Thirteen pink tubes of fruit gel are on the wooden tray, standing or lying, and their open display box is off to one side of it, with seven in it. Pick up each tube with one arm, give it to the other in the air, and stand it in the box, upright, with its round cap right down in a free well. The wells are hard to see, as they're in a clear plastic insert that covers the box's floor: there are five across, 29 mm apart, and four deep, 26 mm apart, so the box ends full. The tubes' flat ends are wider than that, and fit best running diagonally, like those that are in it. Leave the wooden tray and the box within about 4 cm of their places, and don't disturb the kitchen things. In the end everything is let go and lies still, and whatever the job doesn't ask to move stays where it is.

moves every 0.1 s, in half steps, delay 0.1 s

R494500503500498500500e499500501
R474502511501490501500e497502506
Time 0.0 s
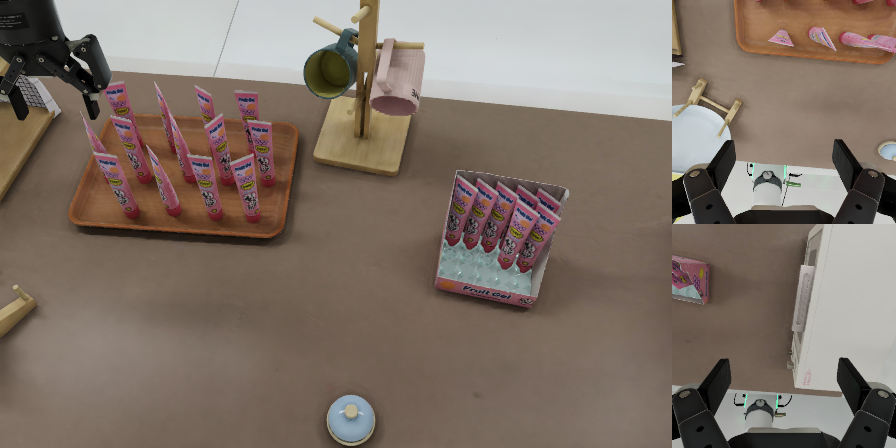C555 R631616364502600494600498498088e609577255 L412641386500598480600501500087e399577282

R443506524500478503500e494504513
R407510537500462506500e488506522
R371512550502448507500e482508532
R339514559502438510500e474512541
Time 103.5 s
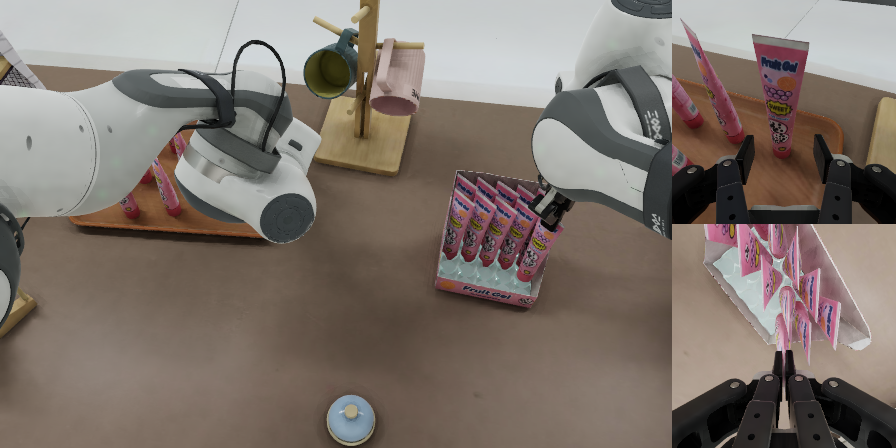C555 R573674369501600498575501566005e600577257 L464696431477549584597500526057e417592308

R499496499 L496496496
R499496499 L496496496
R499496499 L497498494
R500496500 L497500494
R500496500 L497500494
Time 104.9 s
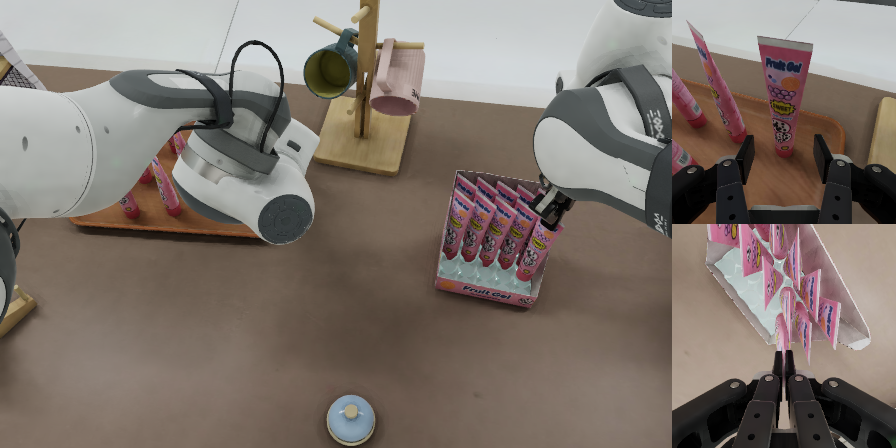C555 R572674369500600499575501566005e601577257 L464695430477549584597500526057e417592307

hold
R500502500 L499506513
R500504503 L496514526
R500506503 L492520536
R502508504 L494528546
R502510504 L497534551
R502512504 L503536554
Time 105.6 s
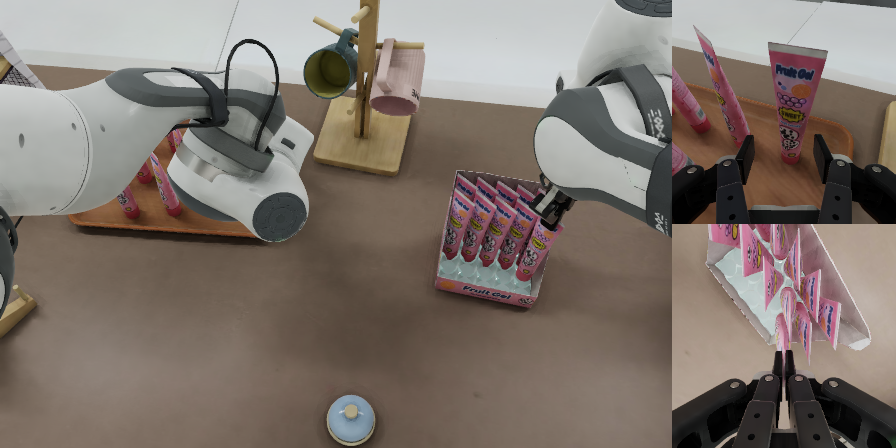C555 R572674369500600499575501567005e601577257 L461695432476549584596501527057e416592308

R502512504 L509534546
R500516506 L511532542
R500518506 L512528540
R502520504 L510524536
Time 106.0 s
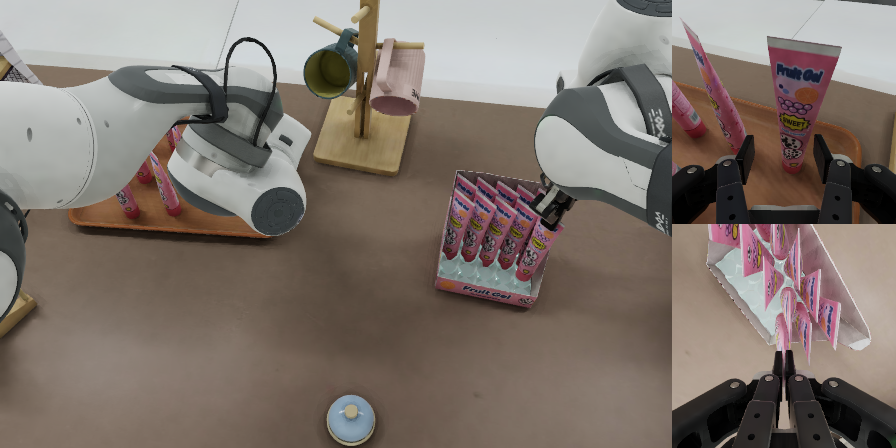C555 R572674369499600499575501567005e601577257 L460698436476549584596501527057e416594311

R502522504 L510522533
R503524506 L510520531
R503526506 L511518526
R503528506 L511518524496504499476
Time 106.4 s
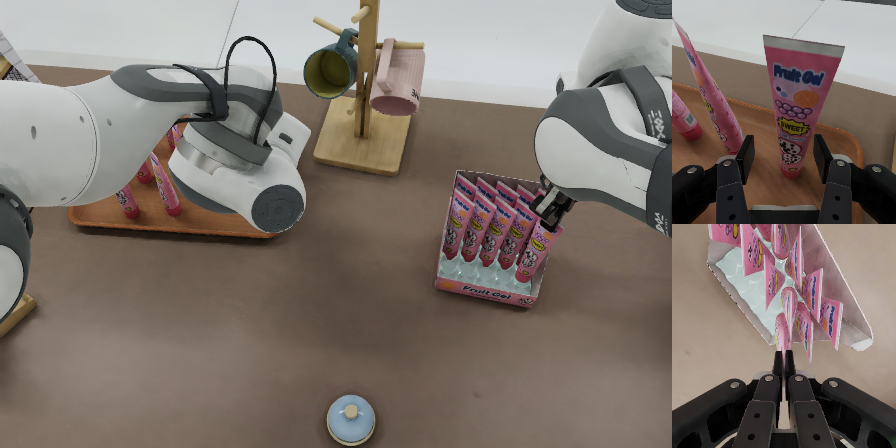C555 R572674369499600498575502567005e601577257 L460699437476549584596500527057e416595312

R503530506 L511518524496504499476
R502530507 L511518524497504500460
R502530507 L507516522497502500462
R502530507 L508514515499502501467
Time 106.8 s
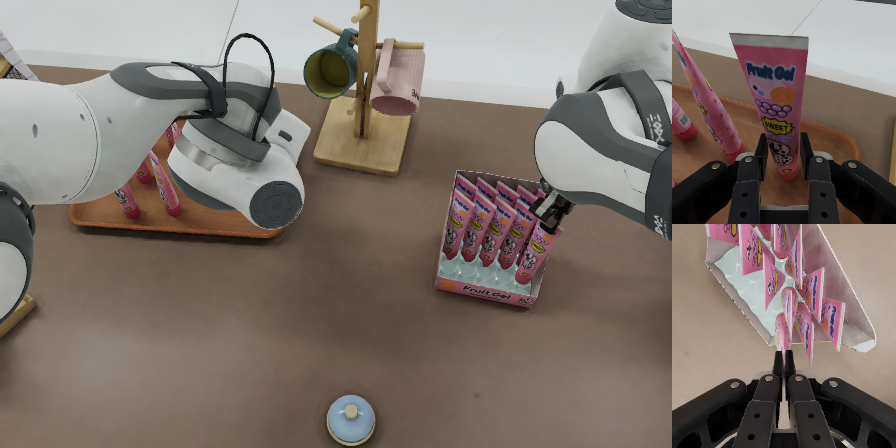C555 R573675369499600498575502567005e601577257 L460699439478550584596499526030e416596313

R502530507 L507512504497502503472
R500530506 L507512495497502503472
R500530506 L504512493499502501472
R502530504 L502512491
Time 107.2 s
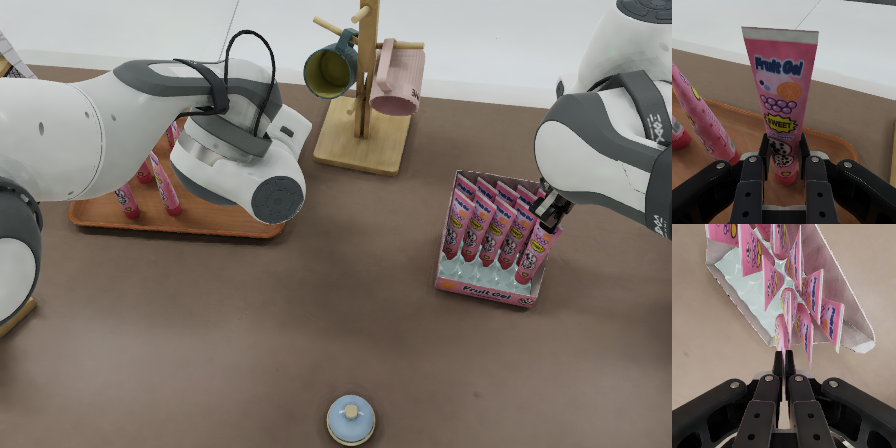C555 R572675369499600499575502567005e601577257 L461699441478549584597500526027e417598314

R503528503 L502512491
R503528503 L502512491
R503528503 L502510491
R503528503 L502510491
R503528503 L502510491
R503524503 L502510491
R503518503 L502510491
R501508501 L502510491
R503500503 L502510491
R503494503 L502510491
R503488503 L502510491
R503488503 L502510491
R501490501 L502510491
R503490500 L502510491
R503490500 L502510491
R503490500 L502510491
R503490500 L502510491
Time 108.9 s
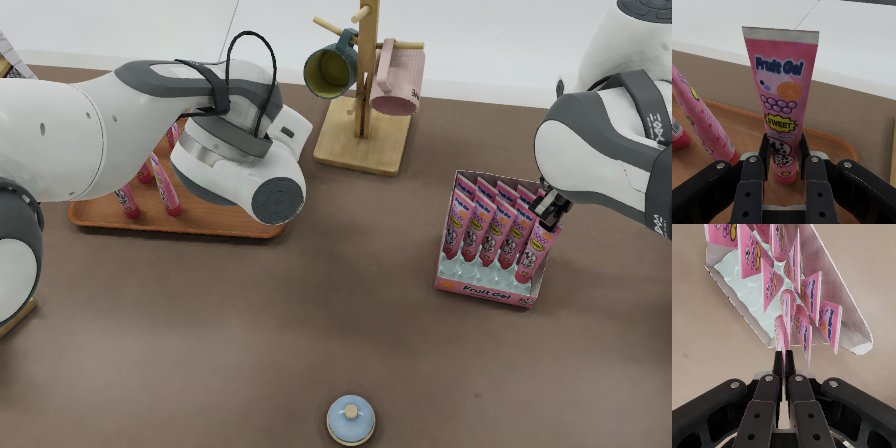C555 R572675369499600499575502567005e601577257 L461699441478549584597500525027e417598314

R503492500 L502510491
R501494501 L502510491
L502510491
L502510491
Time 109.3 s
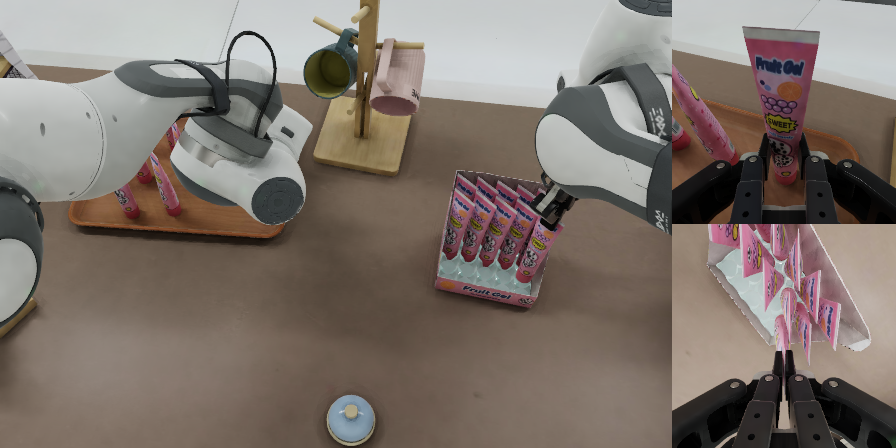C555 R572674369499600498575502567005e601577257 L461699441478549584597500525027e417598314

R503502503 L502510491
R503504503 L502510491
R503504503 L502510491
R503504503 L502510491
L502510491
L502510491
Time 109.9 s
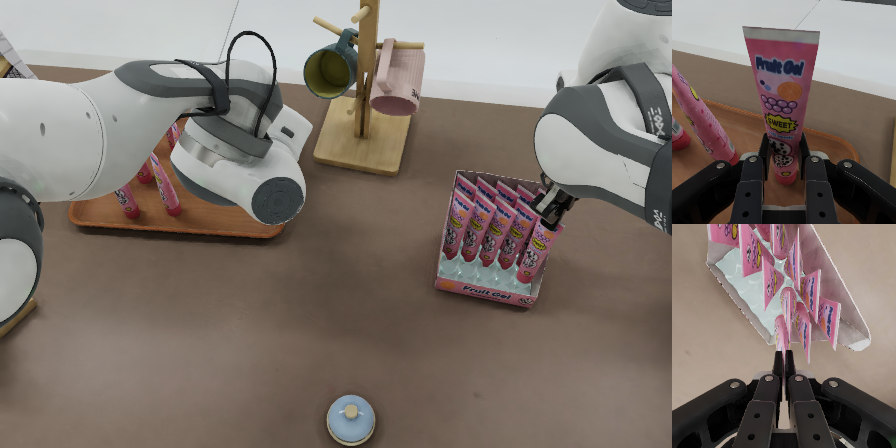C555 R573674369500600498574502567005e600577257 L461699441478549584597500525027e417598314

L502510491
L502510491
L502510491
L502510491
L502510491
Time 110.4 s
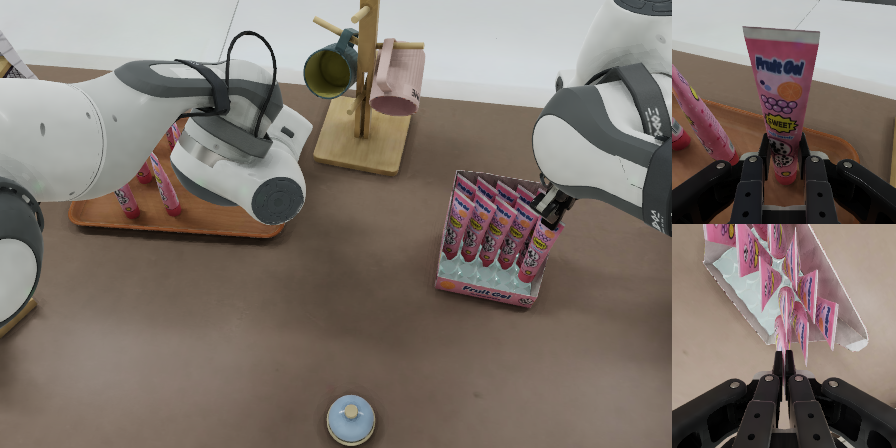C555 R573674369500600498574501567005e600577257 L461699441478549584597500525027e417598314

R497498500503500500495 L502510491
R499500501 L502510491
R499500501504500501495 L502510491
R499500501 L502510491
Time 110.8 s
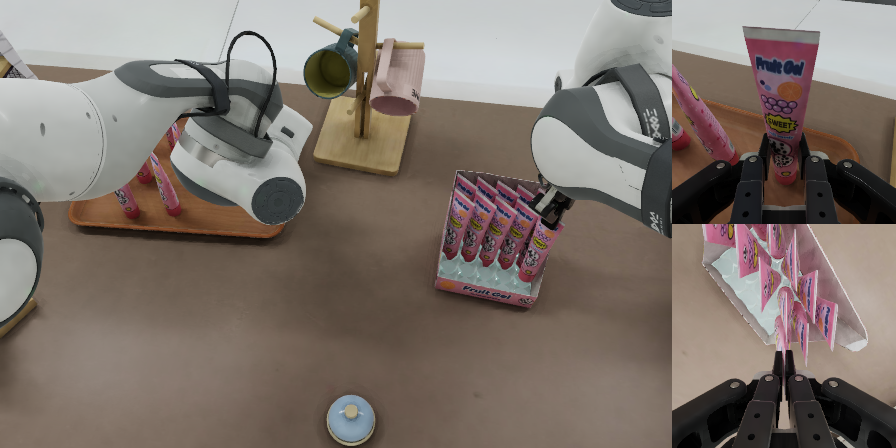C555 R573674370501600499575500567005e600577257 L461699441478549584597500525027e417598314

L502510491
R498500496 L502510491
R500502494 L502510491
R500504494 L502510491
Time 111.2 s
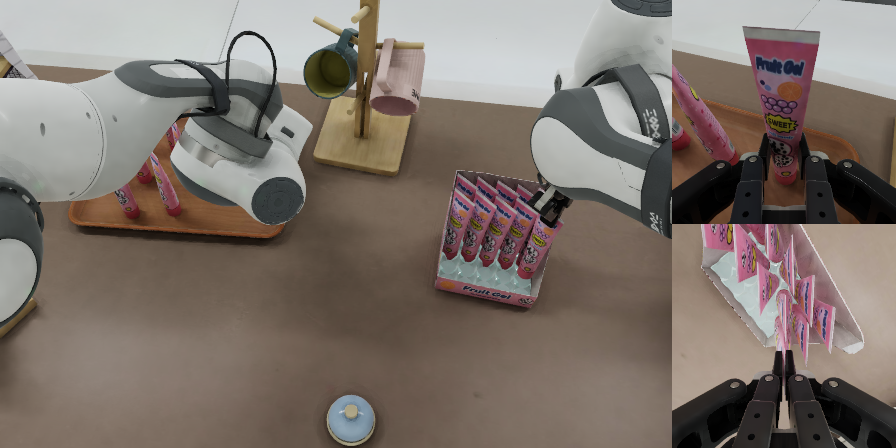C555 R573674370501600500575499566005e600577257 L461699441478549584597500525027e417598314

R500506494 L502510491
R500506494 L502510491
R500504494 L502510491
R500504494 L502510491
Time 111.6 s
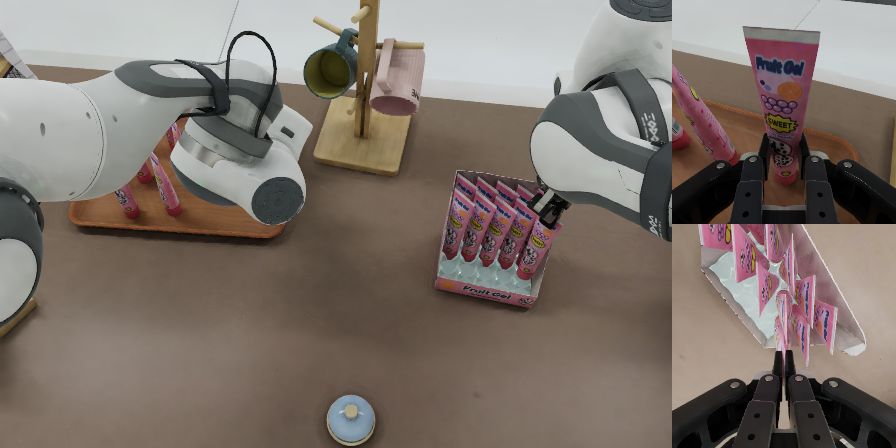C555 R573675370501600500575499566005e600577257 L461699441478549584597500525027e417598314

R500506494 L502510491
R500506494 L502510491
R500506494 L502510491
R498508496 L502510491
